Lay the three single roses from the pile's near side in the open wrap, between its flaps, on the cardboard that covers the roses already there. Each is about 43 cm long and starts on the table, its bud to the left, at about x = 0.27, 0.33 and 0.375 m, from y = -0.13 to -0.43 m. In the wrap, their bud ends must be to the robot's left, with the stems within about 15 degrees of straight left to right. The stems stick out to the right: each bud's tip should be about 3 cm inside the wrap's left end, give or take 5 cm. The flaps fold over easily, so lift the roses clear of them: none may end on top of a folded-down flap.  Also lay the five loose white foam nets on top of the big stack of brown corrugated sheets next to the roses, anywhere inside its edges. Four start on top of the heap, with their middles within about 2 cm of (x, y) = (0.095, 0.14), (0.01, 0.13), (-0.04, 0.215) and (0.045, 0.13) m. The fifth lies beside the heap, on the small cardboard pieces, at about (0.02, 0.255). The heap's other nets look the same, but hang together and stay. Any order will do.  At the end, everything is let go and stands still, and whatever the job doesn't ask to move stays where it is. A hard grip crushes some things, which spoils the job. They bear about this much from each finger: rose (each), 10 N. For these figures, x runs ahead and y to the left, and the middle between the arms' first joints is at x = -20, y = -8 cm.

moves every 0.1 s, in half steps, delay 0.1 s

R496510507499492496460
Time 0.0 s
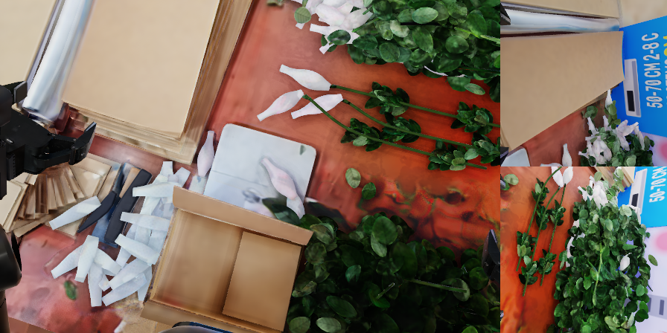C578 R594692271498558582600502501108e555685162 L438691314541557571586501450107e420687201

R493518514497486495460
R485534522492476492460
R482542534491468488460e574480491
R482546535491464488460e580476498
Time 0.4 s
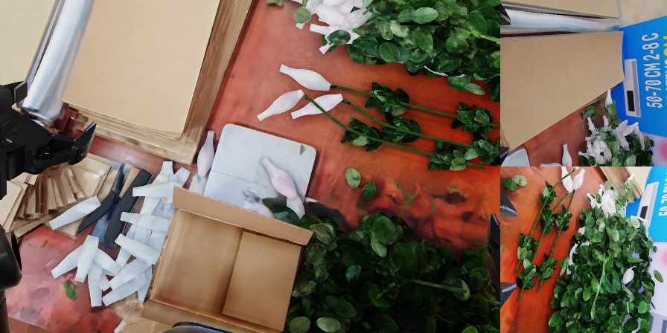C578 R592696275491560579599497514060e562684162 L438691314541557571586501450107e420687201

R486546533490464486467
R482546534490466486483
R482546535491466488494
R482546535493464487500
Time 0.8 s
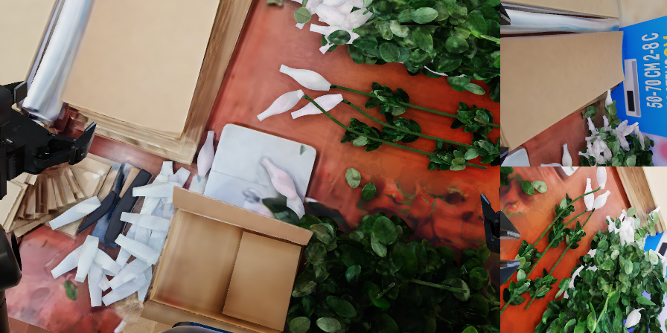C578 R589706281478567571591489539022e577679164 L438691314541557571586501450107e420687201

R484546535492464485500
R484546535490464486500
R485544537490466486500
R485542537492466485500
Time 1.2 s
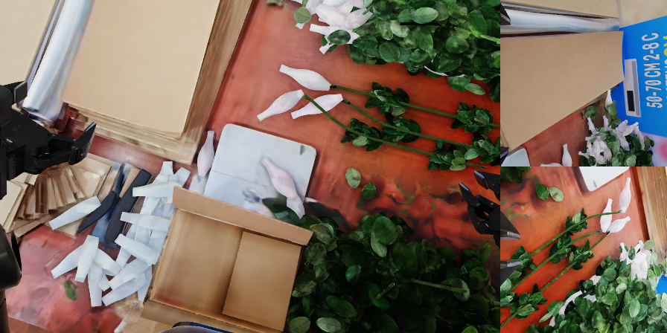C578 R585715288467573559577484562021e588676172 L438691314541557571586501450107e420687201

R485542537492466485500
R487544536490466486500
R485542537490464486500
R492524525496480493500
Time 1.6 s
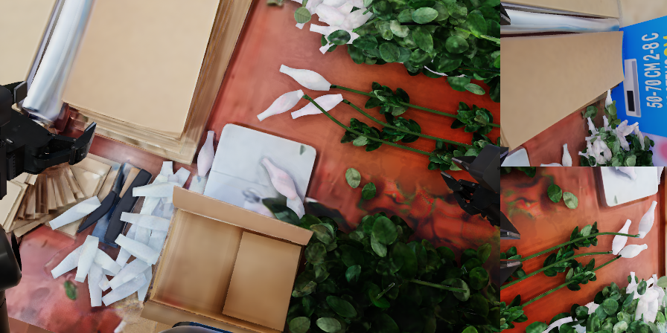C578 R582724295461580545557482580021e595673184 L438691314541557571586501450107e420687201

R495520522496484493500
R491526523496478491500
R490524525496478493500
R493514514497488497500
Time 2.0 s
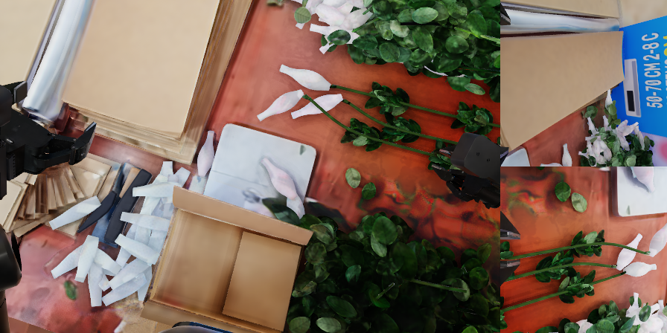C578 R580730300460584537543482588021e596671194 L438691314541557571586501450107e420687201

R495512512497492497500
R495514512497490495500
R493512512497488497500
R494510510499490496500
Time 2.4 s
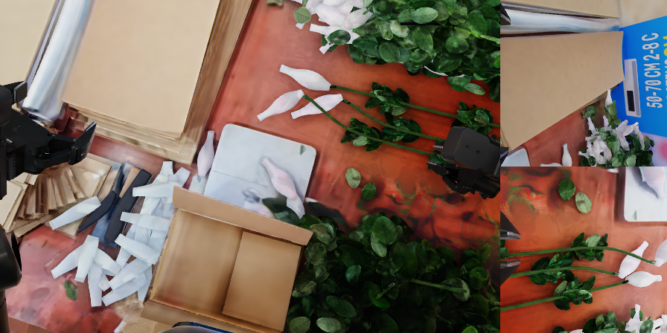C578 R580732302460586532535483592021e596671199 L438691314541557571586501450107e420687201

R496508509499494496500
R496508507498494499500
R496508507498494499500
R496508507499494496500
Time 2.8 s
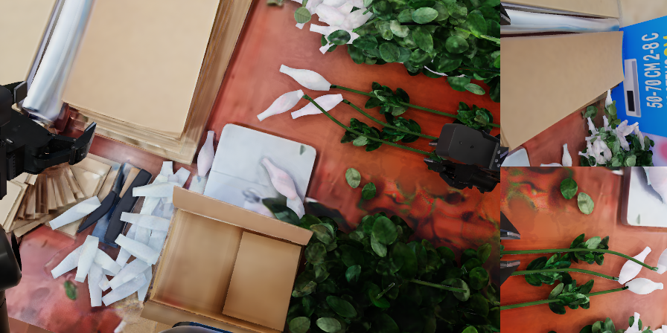C578 R579734304460587529531483594021e595671203 L438691314541557571586501450107e420687201

R496506507500494498500
R497502503
hold
hold
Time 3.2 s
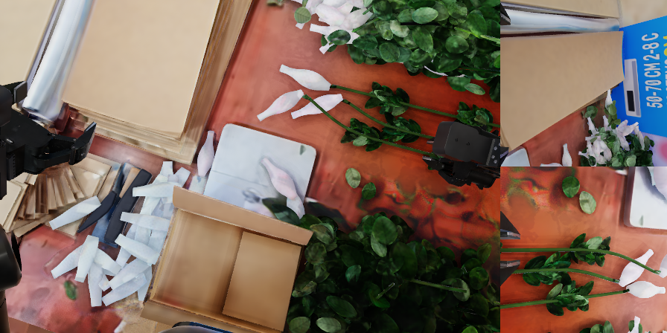C578 R579735305461588527528483595021e595670205 L438691314541557571586501450107e420687201

hold
R495520503
R492540508
R488546509
R488540509500498500500
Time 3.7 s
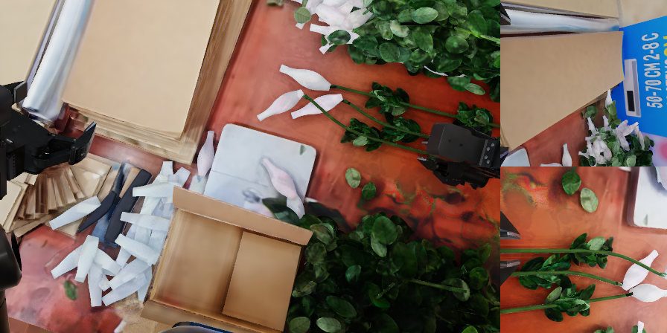C578 R577740305460588527528483595021e593671207 L438691314541557571586501450107e420687201

R486534510
R488532511
R492518508500500500487
R497504503500500500487
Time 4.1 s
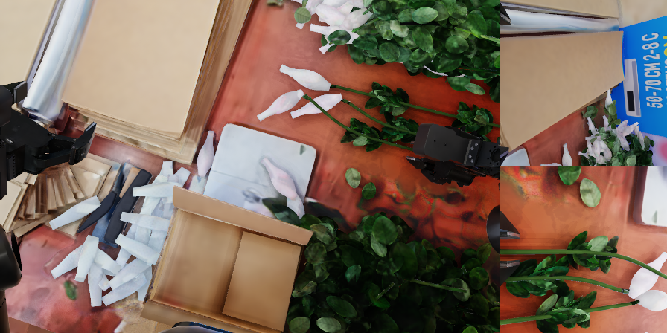C578 R575747307460588527527483595018e590672210 L438691314541557571586501450107e420687201

R500498502500500500492
hold
hold
hold
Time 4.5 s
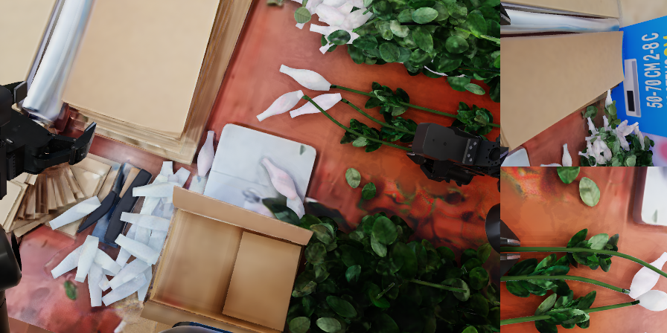C578 R575747308460588527527483595007e590672211 L438691314541557571586501450107e420687201

R500486498
R500472498
R501448496
R500432494
R501442498
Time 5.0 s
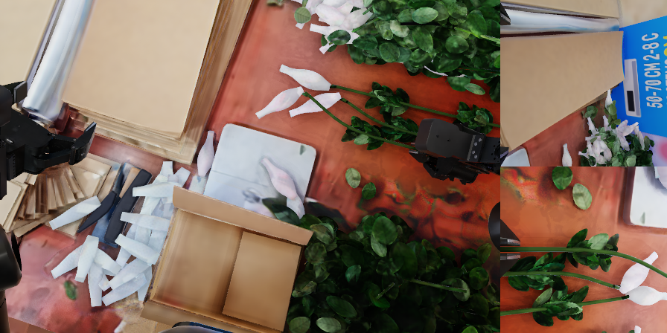C578 R574739307460588526527484595007e592672209 L438691314541557571586501450107e420687201

R501458498
R501480496
R501494498
R503502497
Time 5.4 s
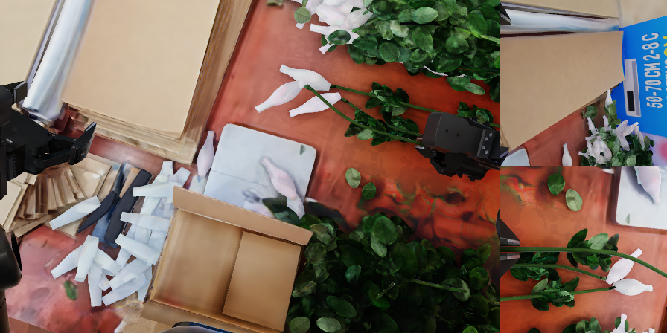C578 R574732307460588527526483595007e594671207 L438691314541557571586501450107e420687201

hold
hold
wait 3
R500480485500500502500
R501460471501500506500
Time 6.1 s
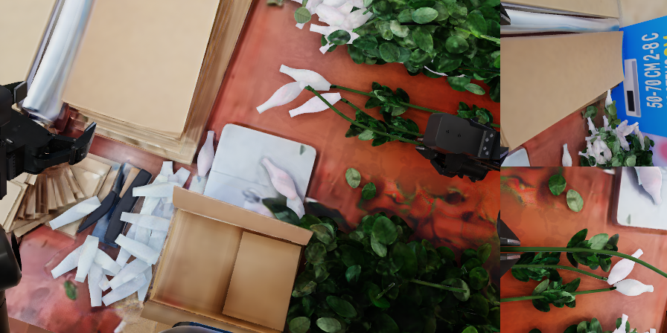C578 R574732306460587527527483595007e594671205 L438691314541557571586501450107e420687201

R505434453502500510500
R505418437503500512500
R505410433505502511500
R505410429505500511500
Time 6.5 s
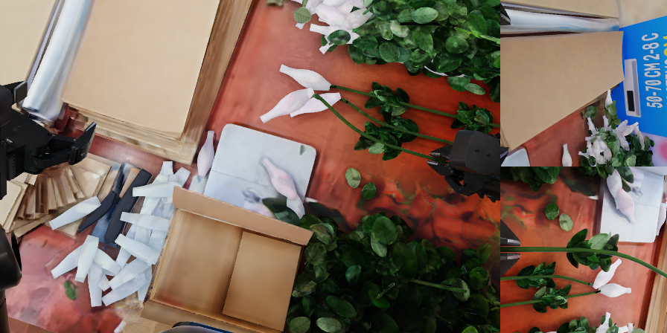C578 R575717296453584528528484595007e600668194 L438691314541557571586501450107e420687201

R502420425505500511500
R500432426503502512500
R492454428502500508500
R491470432501500504500
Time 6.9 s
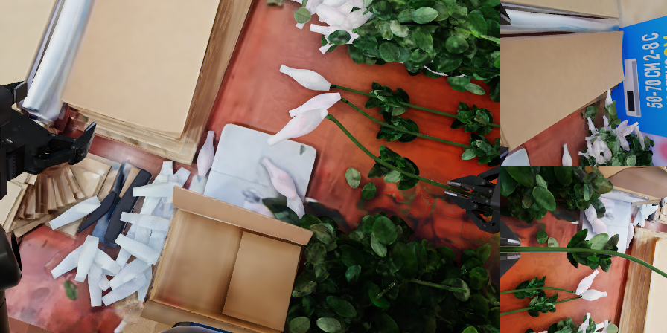C578 R575701281446578531530483594007e604663178 L438691314541557571586501450107e420687201

R487482431
R487486431
R482494430
R478498429
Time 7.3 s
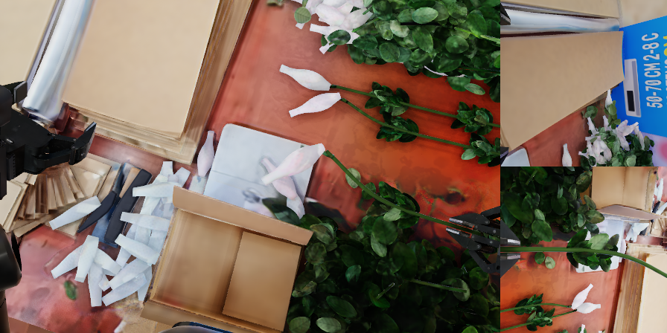C578 R572697269445578531530483594007e603660166 L438691314541557571586501450107e420687201

R477502427
R477502427
R478502429
R478502429
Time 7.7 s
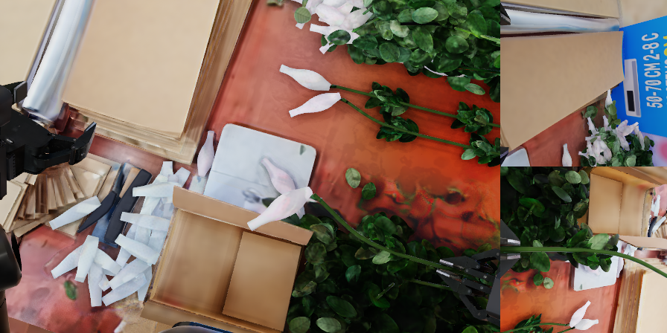C578 R568697255445578531530483594007e596659152 L438691314541557571586501450107e420687201

R478504429
R476506430
R469516436
R462526441
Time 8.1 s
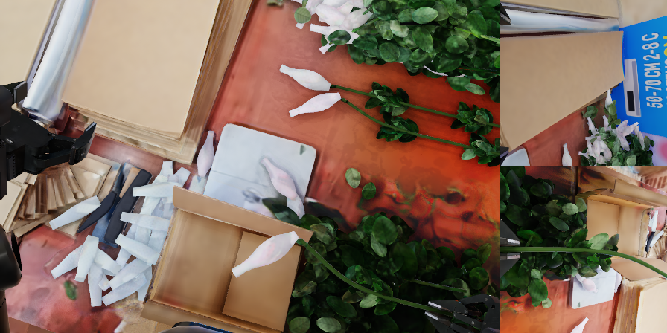C578 R563697240445578531530483594007e585655137 L438691314541557571586501450107e420687201

R458536455497500497500
R452544467496500493500
R448548480496500493500
R446552489496500493500
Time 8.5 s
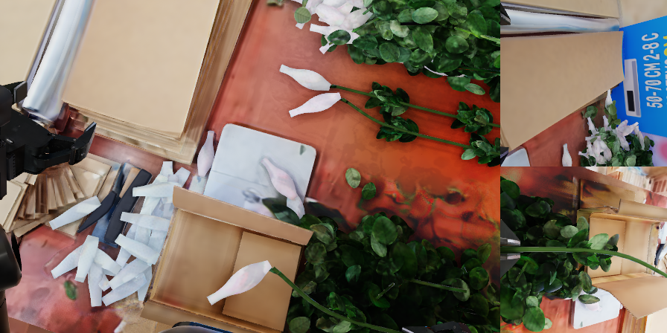C578 R555705232449581530529483594007e578651130 L438691314541557571586501450107e420687201

R447552495499498494500
R451544496497498497500e489518505
R467532498e487518505
R474526503500500498500
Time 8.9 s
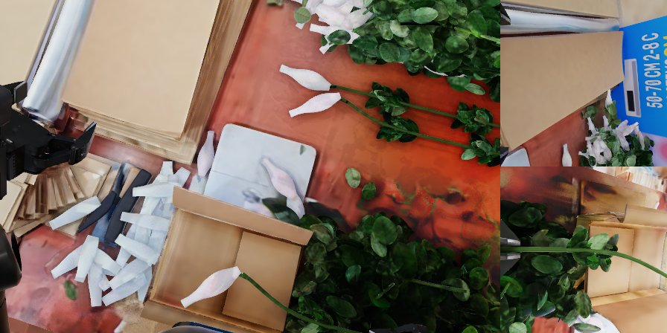C578 R546715230453584528528484595007e576653130 L438691314541557571586501450107e420687201

R482528503
R484524502500500498500
R488518503
R493514504500500498500
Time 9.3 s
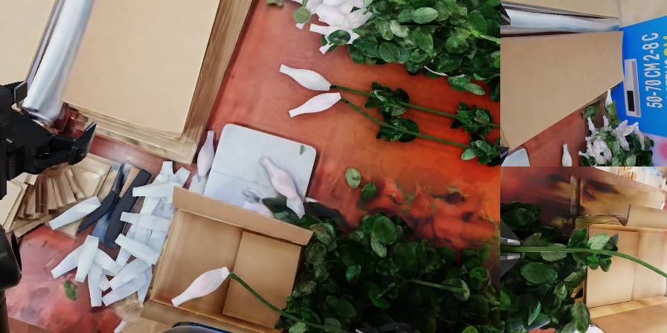C578 R543720230455585528528484595007e575655131 L438691314541557571586501450107e420687201

R497514503
R499512502
R499510502501500498500
R499510502
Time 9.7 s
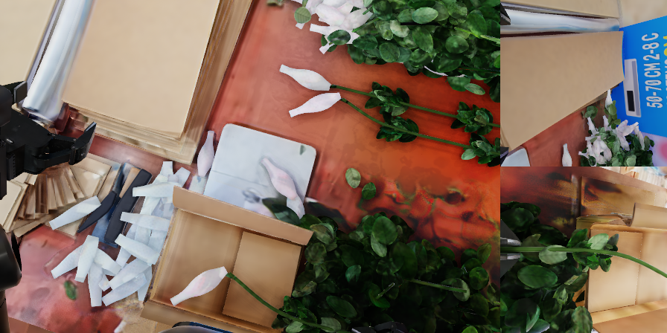C578 R543723230456586527527484595007e575656132 L438691314541557571586501450107e420687201

R497510503
R499508502
R499504502500500498518
R499500502500500498518
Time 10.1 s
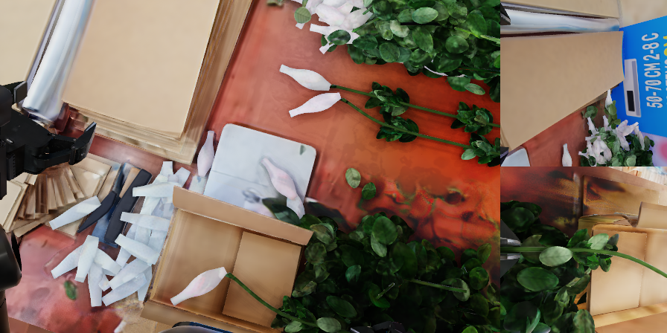C578 R542725230457586527527484595010e575656132 L438691314541557571586501450107e420687201

R497498503502500500512
hold
hold
hold
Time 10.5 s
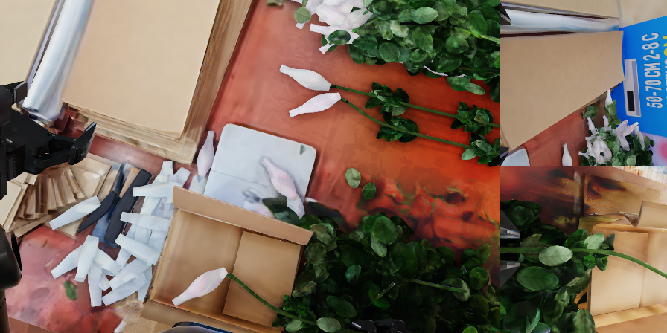C578 R542725231457586528527483595024e575656132 L438691314541557571586501450107e420687201

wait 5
R510478499
R520456497
R535452516
R544456534
R543472557
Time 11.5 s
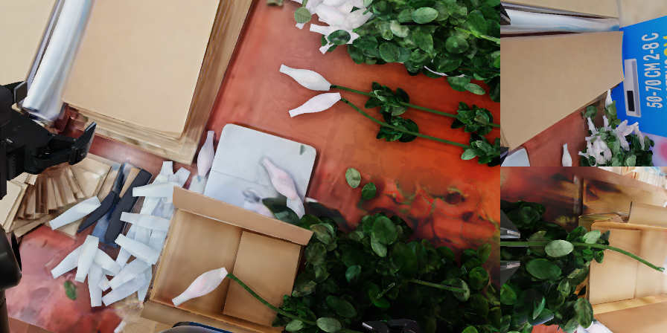C578 R546718232456586527527484595024e577656133 L438691314541557571586501450107e420687201

R540490568503500495500
R536500569
R532500570503500497500
R532502570
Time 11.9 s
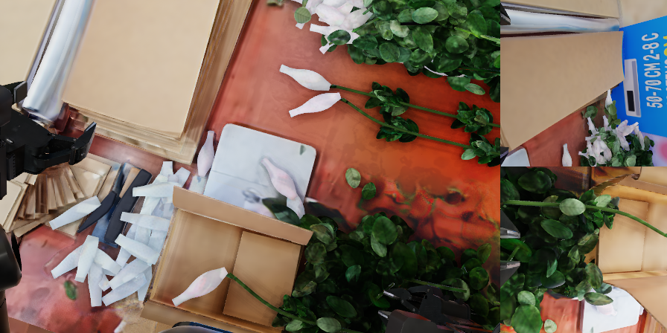C578 R554716244458587528527483595024e583663143 L438691314541557571586501450107e420687201

R532502570503500497500
R534502570
R534500570501500496500
R534502570
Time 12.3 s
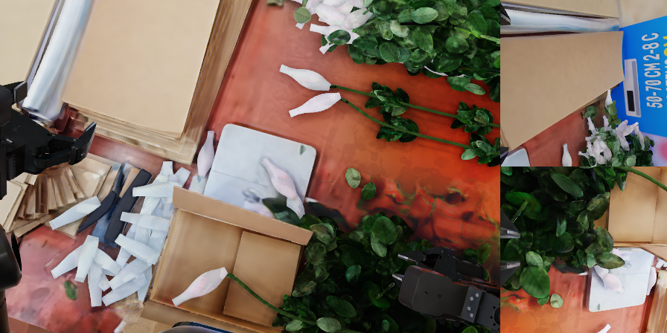C578 R560717257460587529527482594024e588669155 L438691314541557571586501450107e420687201

R534502570
R534504568503500497500
R534506568
R533510566
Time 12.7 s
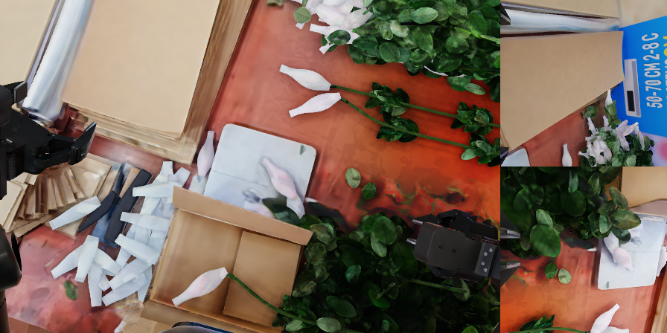C578 R566718270461587529527480594024e591672168 L438691314541557571586501450107e420687201

R534512568501500498500
R531516566
R531516564501500498500
R533520564
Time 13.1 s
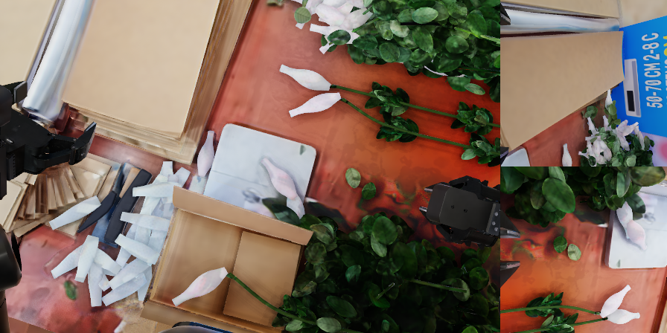C578 R573722283463588530527479594024e593674180 L438691314541557571586501450107e420687201

R533522564501502498500
R532526562501502496500
R532526562
R520514538
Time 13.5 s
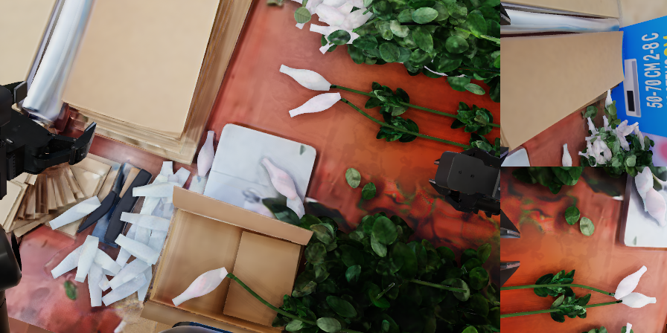C578 R579728295465588530527479594024e593675192 L438691314541557571586501450107e420687201

R517512533502500500500
R518518537
R520518536501500498500
R514508523
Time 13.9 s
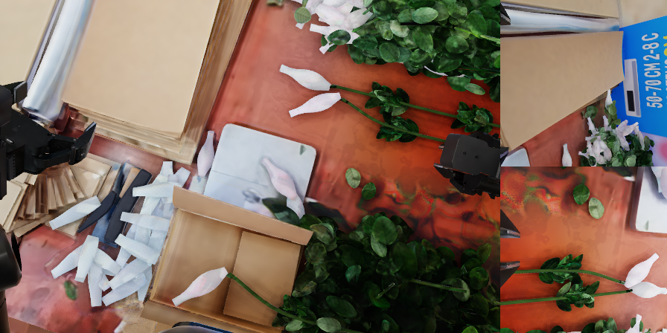C578 R583732302465588531526478594024e592674199 L438691314541557571586501450107e420687201

R511506518
R511508520
R509508520
R508506516
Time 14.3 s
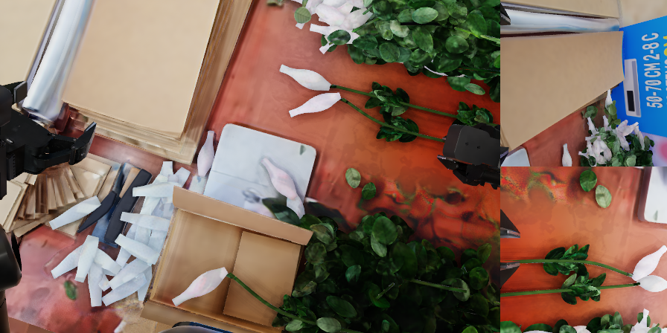C578 R585734306466589531526477594024e592673204 L438691314541557571586501450107e420687201

R507504513
R507504511
R505502511
R505502511
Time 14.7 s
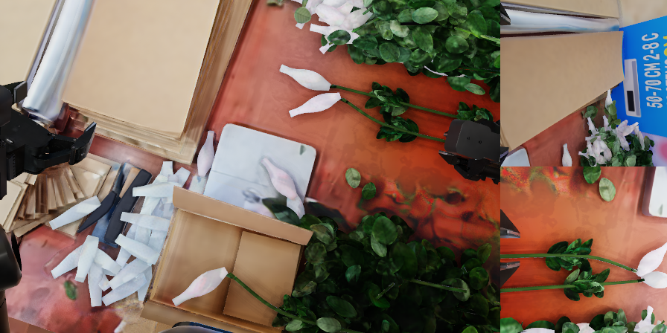C578 R586735308466589531526477594024e591673206 L438691314541557571586501450107e420687201

R505502511
R504502509
R504500507
R503498503
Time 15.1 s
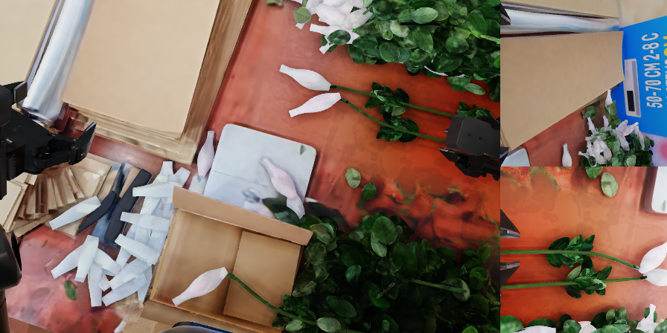C578 R587736309466589531526477594024e591672208 L438691314541557571586501450107e420687201

hold
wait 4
R498516509501500498500
R493534514
R486542512
